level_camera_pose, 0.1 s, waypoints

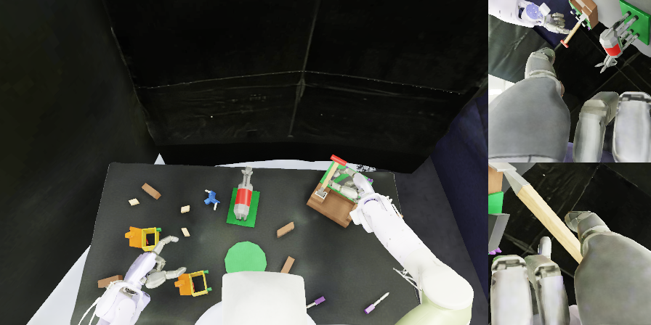R 335 1120 536, -77 50 40, -59 -32 -74, 33, tips -42 -81 196, -38 -121 194, -18 -81 94, 4 -77 91, 19 -89 78. L -199 1090 248, 87 42 28, -32 3 95, 84, tips -57 56 197, -56 154 196, -19 77 97, 5 76 97, 19 85 80. Camera 1285, 1 88 48, 100 -1 0
R584780384423550540441468426033t500500500i500500500m500500500r500500500l500500500 L450772312587542528468503595084t500500500i500500500m500500500r500500500l500500500

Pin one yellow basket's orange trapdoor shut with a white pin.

R584780384423550540441467426035 L434788292578557524464510593086i500499500
